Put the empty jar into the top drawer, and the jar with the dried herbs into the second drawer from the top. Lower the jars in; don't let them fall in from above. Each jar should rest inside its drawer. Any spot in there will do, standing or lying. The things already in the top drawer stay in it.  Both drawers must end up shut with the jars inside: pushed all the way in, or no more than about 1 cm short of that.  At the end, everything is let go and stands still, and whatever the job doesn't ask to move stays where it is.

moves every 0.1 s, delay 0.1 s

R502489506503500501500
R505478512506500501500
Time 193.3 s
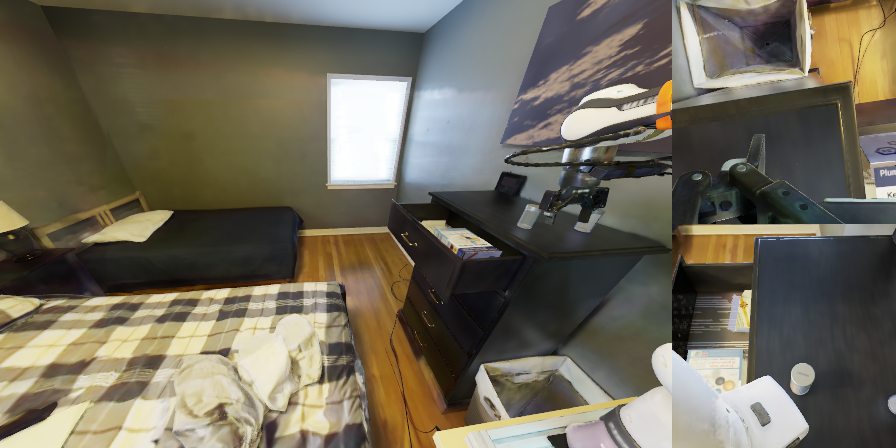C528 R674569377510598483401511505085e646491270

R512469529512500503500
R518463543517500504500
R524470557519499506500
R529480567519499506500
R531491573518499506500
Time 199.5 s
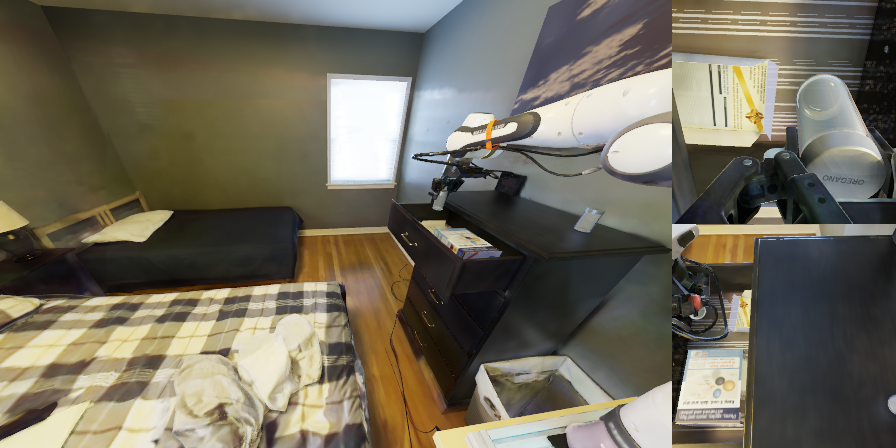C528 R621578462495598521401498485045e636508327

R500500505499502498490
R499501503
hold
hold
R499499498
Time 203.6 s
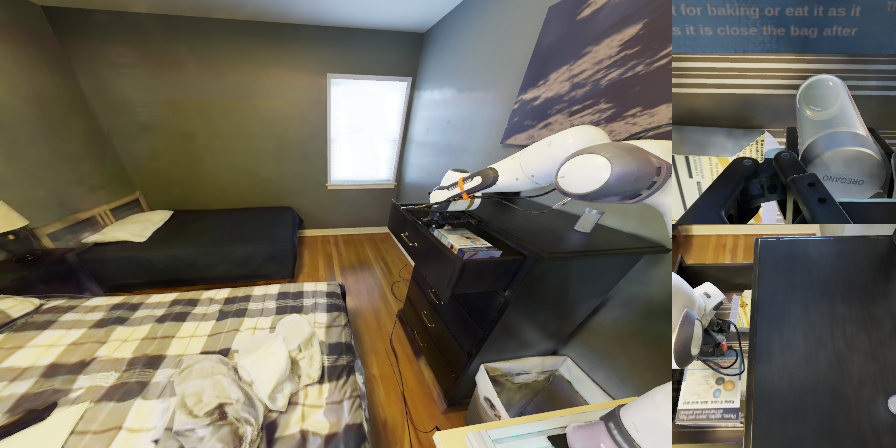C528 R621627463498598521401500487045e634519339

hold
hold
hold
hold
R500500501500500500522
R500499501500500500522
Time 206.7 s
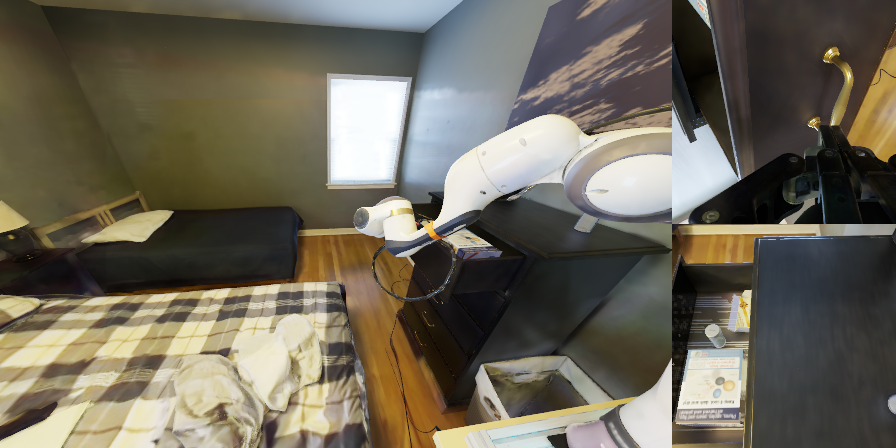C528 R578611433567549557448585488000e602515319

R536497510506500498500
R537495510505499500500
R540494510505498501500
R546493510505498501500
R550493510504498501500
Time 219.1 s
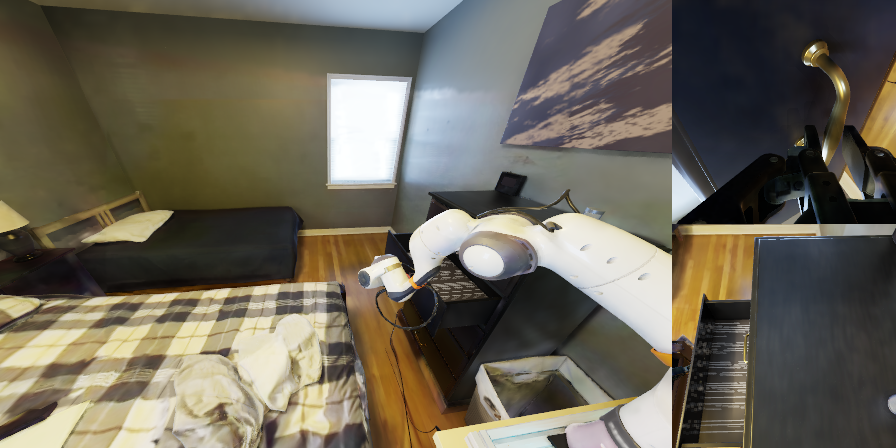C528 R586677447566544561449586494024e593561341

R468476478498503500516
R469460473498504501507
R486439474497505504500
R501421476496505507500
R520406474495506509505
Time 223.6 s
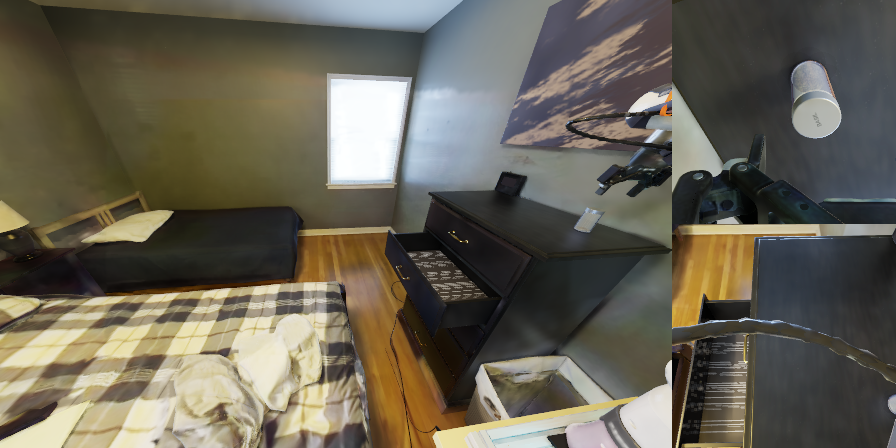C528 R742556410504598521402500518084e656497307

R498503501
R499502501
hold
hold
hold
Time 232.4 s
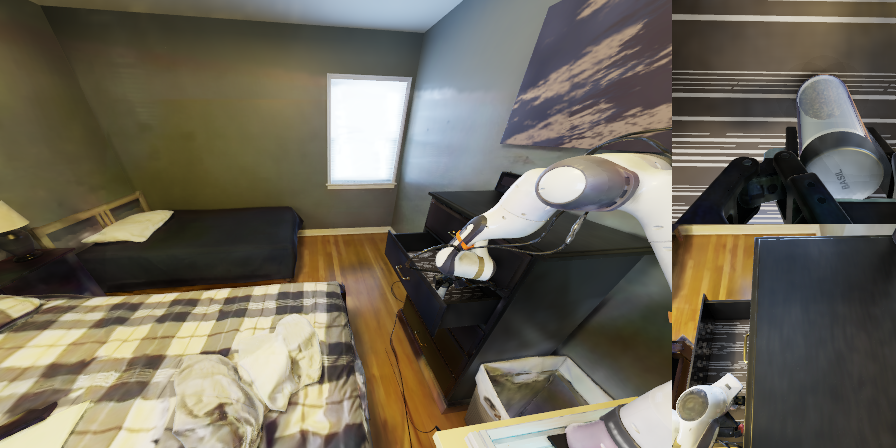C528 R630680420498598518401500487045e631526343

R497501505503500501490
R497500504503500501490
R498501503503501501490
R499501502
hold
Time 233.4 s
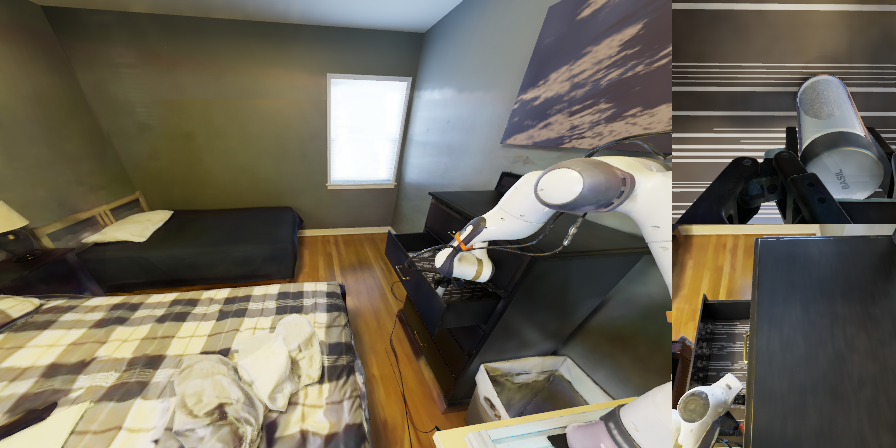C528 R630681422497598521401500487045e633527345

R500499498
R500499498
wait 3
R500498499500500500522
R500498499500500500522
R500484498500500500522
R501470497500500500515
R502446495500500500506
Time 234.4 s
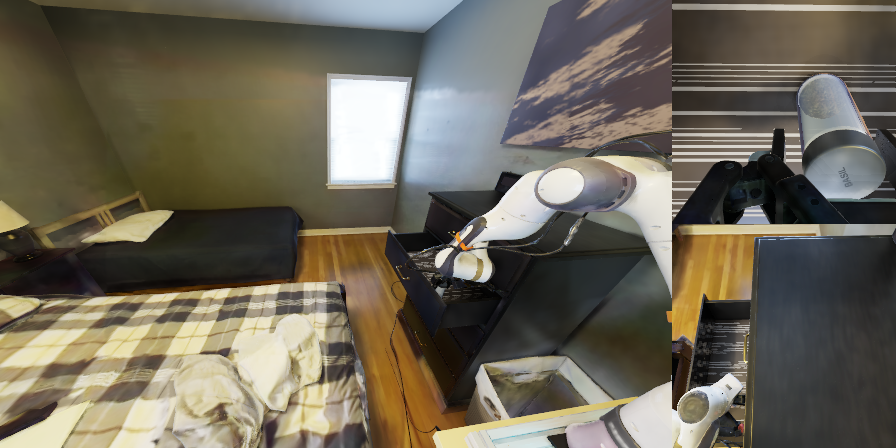C528 R630680422497598521401500487064e633525343

R503427493
R503414489
R502407485497500499500
R496407485498500492500
R490410486499501486500
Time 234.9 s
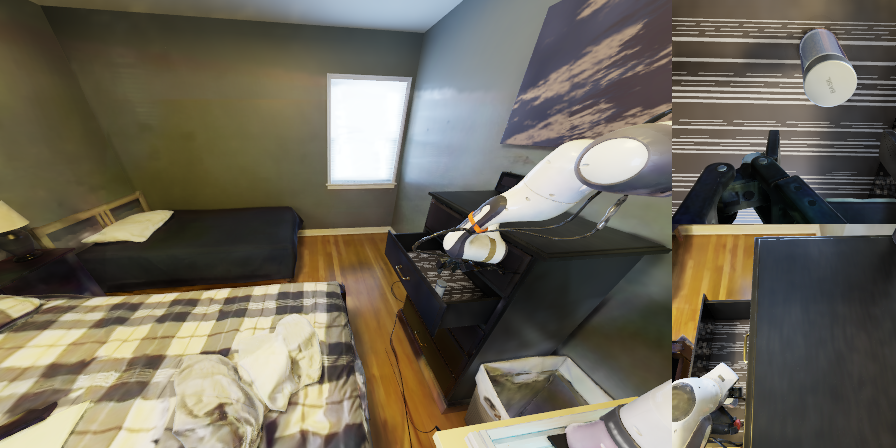C528 R631654424498597524401502486067e631511330

R468429489500502480491
R449446493501503478491
R436472498502503478485
R433489506503503477491
R435499514504504477485
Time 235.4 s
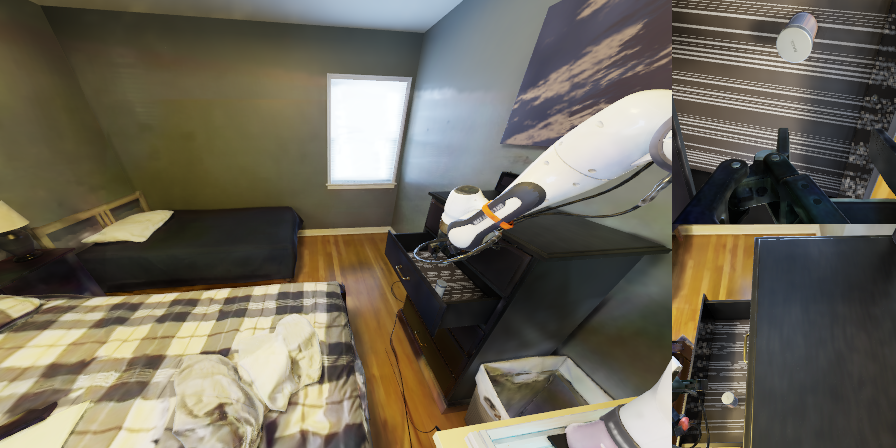C528 R613630419517595526404522483051e623501311

R437504522505504475492
R438508527506503474485
R437511531507503473491
R442527534508502471479
R447541536509502469484
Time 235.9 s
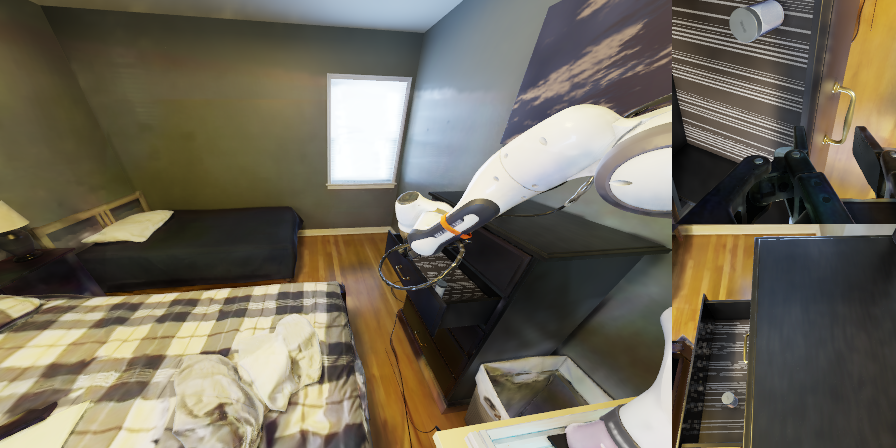C528 R586633420539588528412544484031e603511312

R467560539509502469481
R484573541510501469490
R505570540510501472483
R518561539510501474492
R526541535508501481493
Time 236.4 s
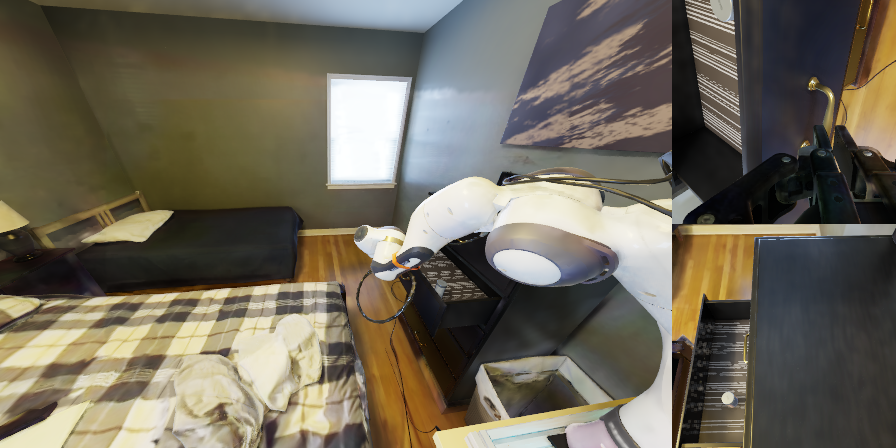C528 R576656426563571531429569487004e582537318

R530523532507501488500
R534507528506501493500
R536497525506500495500
R537493522506500497500
R539494517505499497500
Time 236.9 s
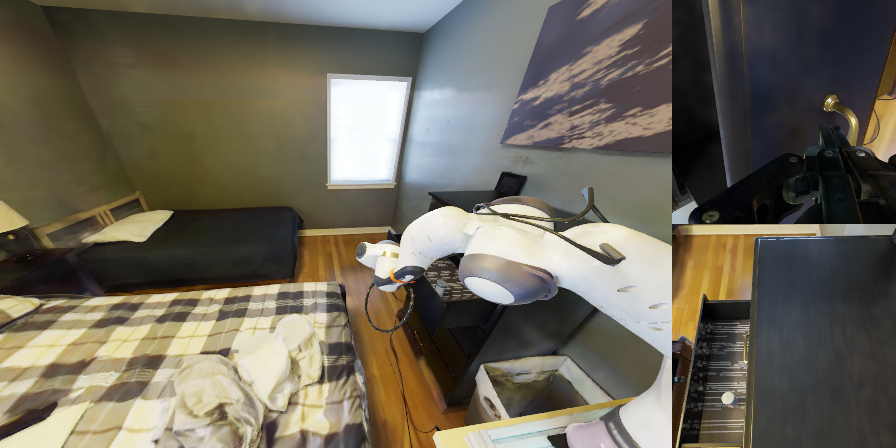C528 R588667432571562532437577489000e579551324

R546495513504499498500
R551494511504499498500
R560492510504500498500
R568491511503501498500
R573491511503501498500
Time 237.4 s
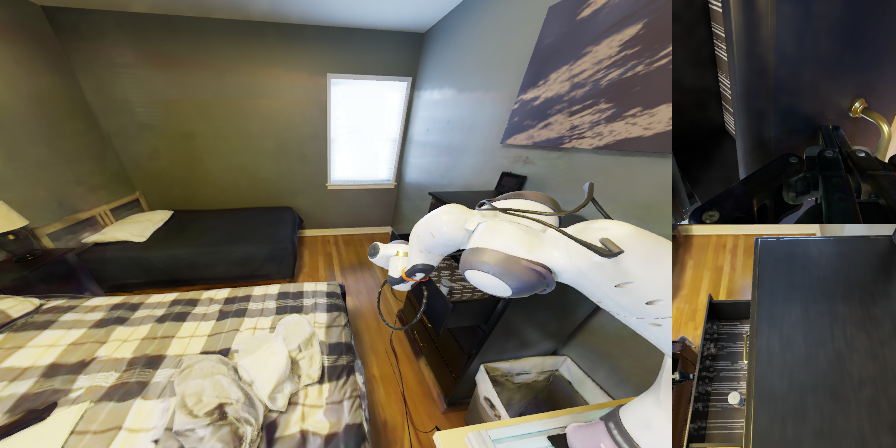C528 R603668436570562535437577489000e582549326

R573491511502501497500
R572491510502501497500
R569491510503501497500
R568491510503501498500
R567491510503501498500
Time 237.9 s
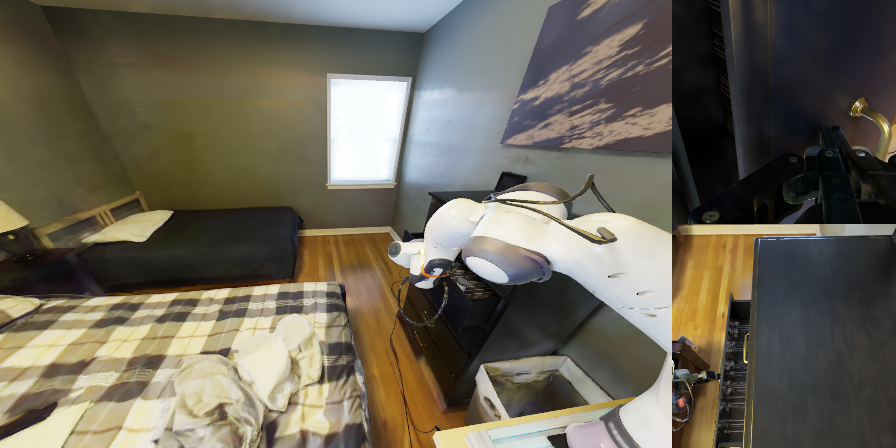C528 R623668439571562535437577490000e586547330

R565491510502501498500
R564491510502501498500
R560491509502501497500
R556491509502500497500
R549491508502500497500
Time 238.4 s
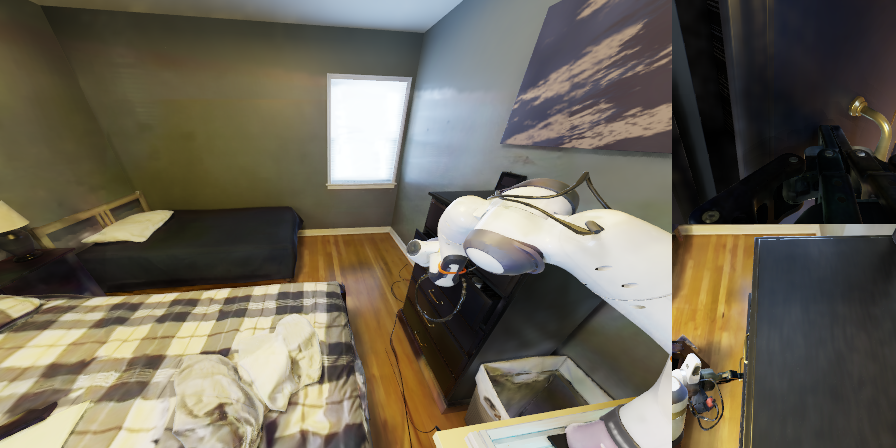C528 R643668441570562534437577490000e591546335

R544491508502500497500
R536492507502500496500
R531492507502500496500
R524493506502500496500
R519493506502500496500
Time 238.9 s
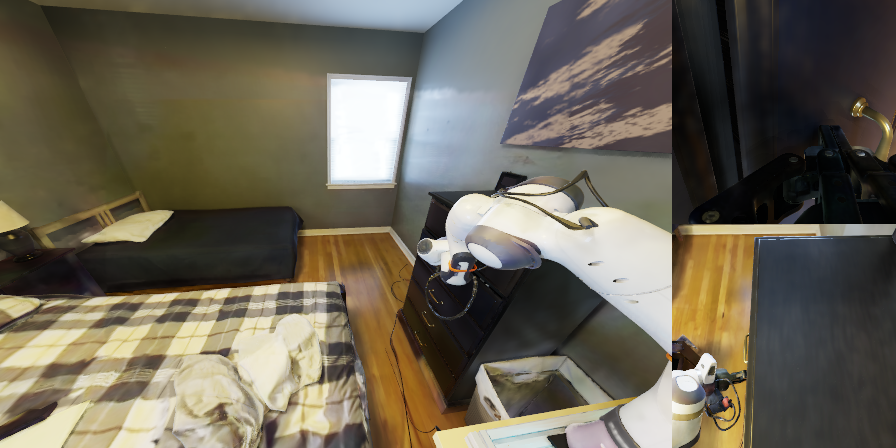C528 R653667442570563534436576490000e594546337

R516494506502500496500
R515494506502500496500
R515494506502500496500
R515494506502500496500
R514494506502500496500
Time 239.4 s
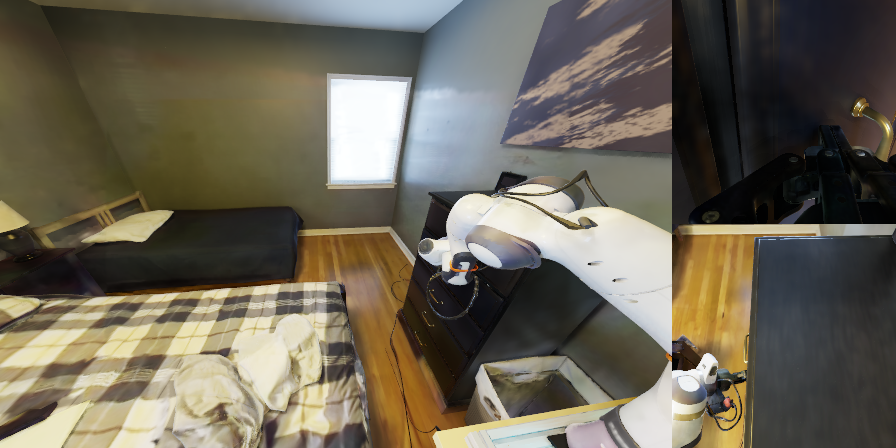C528 R654667442570562534437577490000e595546338

R511495506502500497500
R508496505
R506497505
R506497504
R506497504
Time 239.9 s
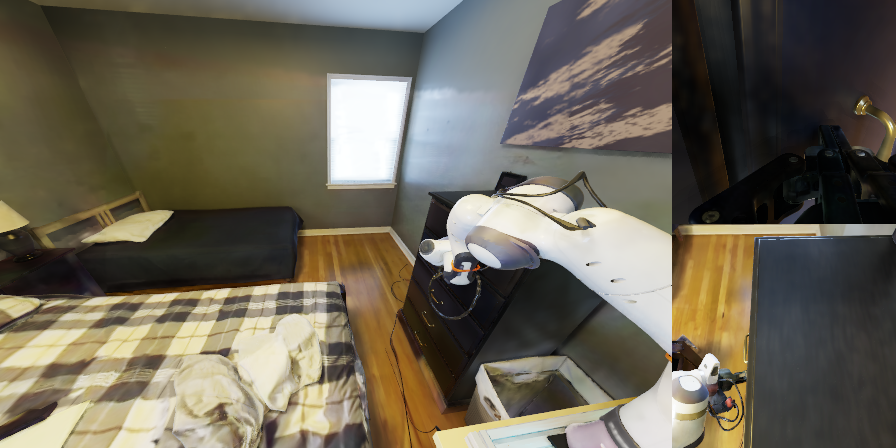C528 R655666443571561535437578491000e595546338

R506497504
R506497504
R506497504
R506497504
R506497504
R506497504
R506497504
R496493500501500498517
R485489496501500498517
R470482489501500498540
R456476481501501498532
R443473475500501499540
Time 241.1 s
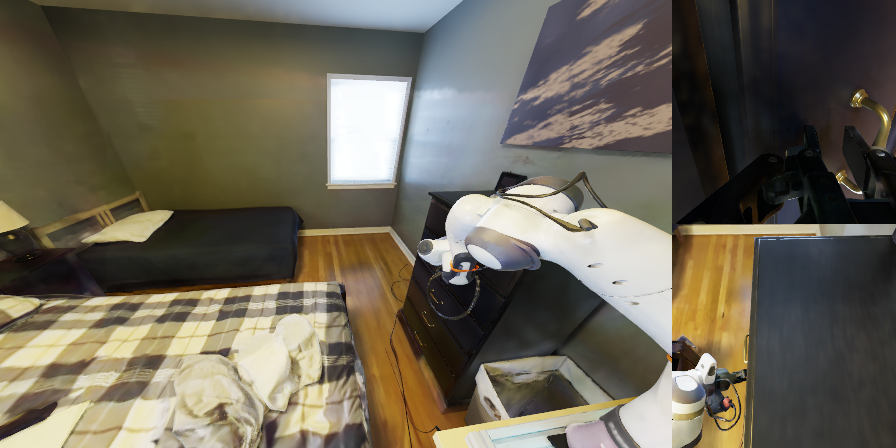C528 R653665443571560536438578491025e593545336

R435471470500501499540
R441475470499502500540
R450480471499502501538
R467489476498503502530
R481495482498503503521
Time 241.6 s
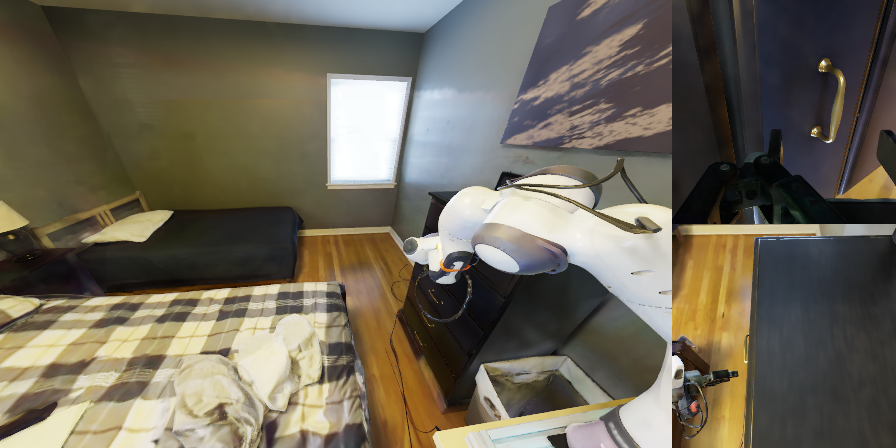C528 R635656437572557538441580491069e588539327

R489498486498503503512
R491499488498503502500
R490500490499503502500
R489499491499502502500
R490499492499502502500
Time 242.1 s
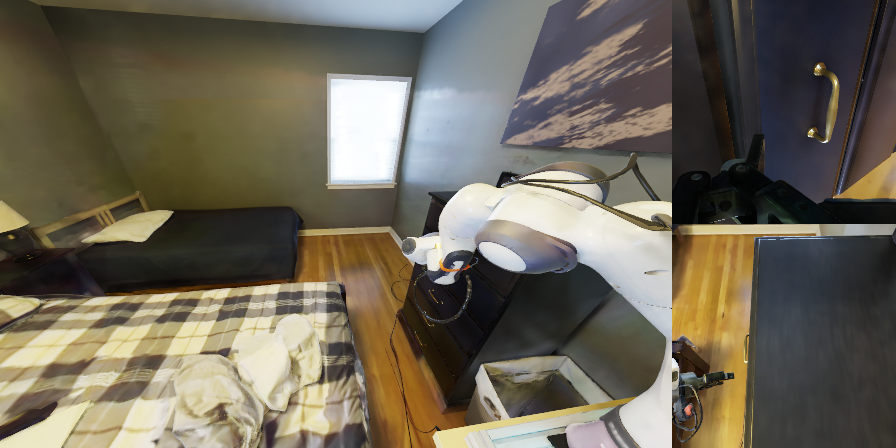C528 R633656435572558537440580492085e587537325

R492499493
R496499496
R499500498
hold
hold
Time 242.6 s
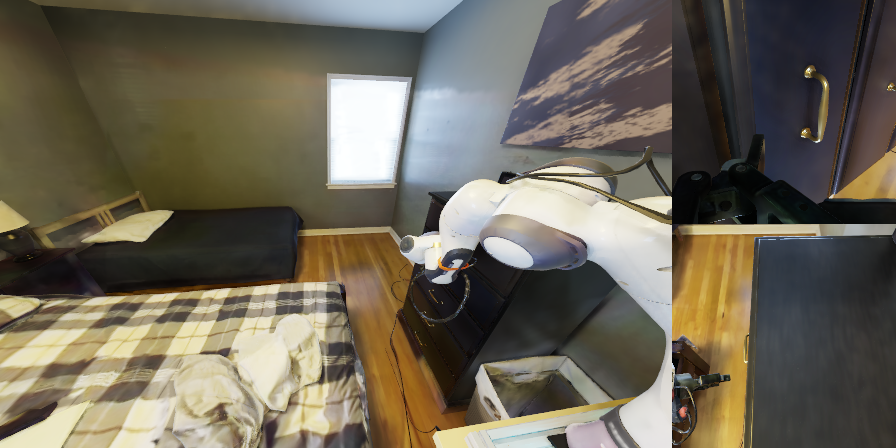C528 R631655433572560536439579493085e588535324

hold
hold
hold
hold
hold
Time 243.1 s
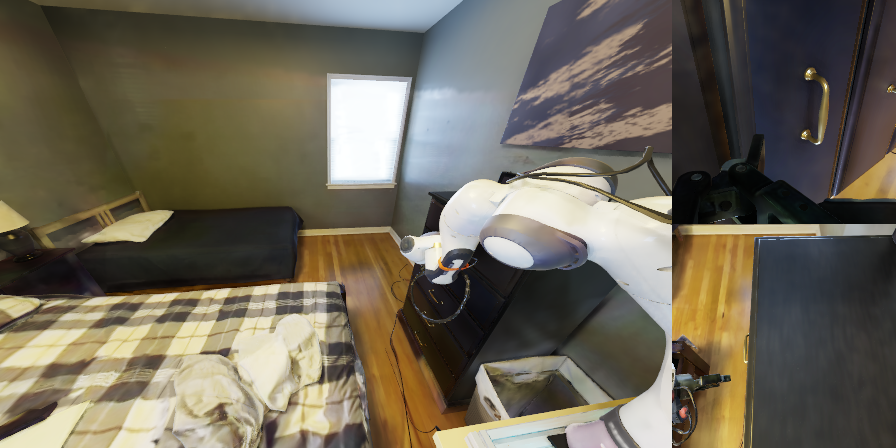C528 R631655433572560535439579492085e588534324

hold
hold
hold
hold
hold
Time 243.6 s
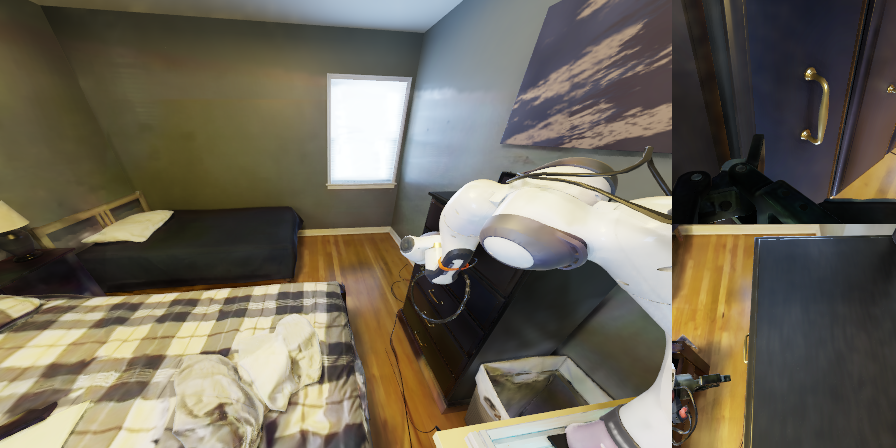C528 R631655432572560535439579492085e588534324

hold
hold
hold
hold
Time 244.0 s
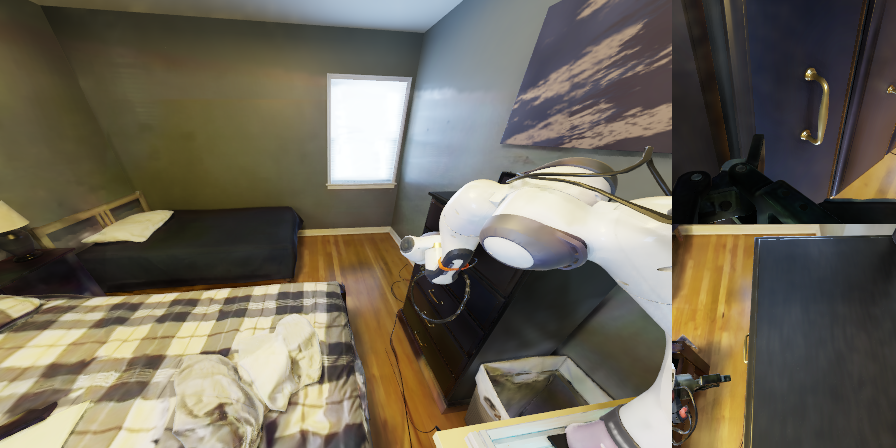C528 R631655432572560535439579492085e588534324

hold
R499500502
R499499502
done
